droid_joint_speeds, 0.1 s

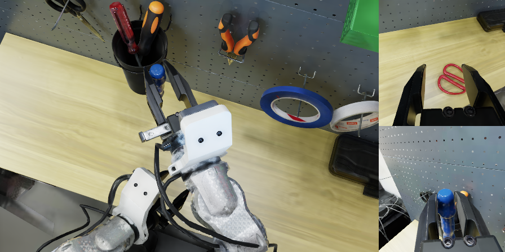R joints -62 5 8 -29 30 67 -9, 334 83 451, 73 68 5, 68 -72 -10, 20. L joints -5 20 -28 -31 -27 36 20, 248 34 180, 78 -35 -52, -34 -93 13, 43. Camera 159 -20 964, 24 8 -97, 33 -94 0

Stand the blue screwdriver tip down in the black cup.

[-0.95, 0.39, 0.03, 1.07, -0.37, -0.25, -0.33, 1.00, -0.53, -0.89, 0.19, 0.87, -0.18, 0.88, 0.75, 0.47]
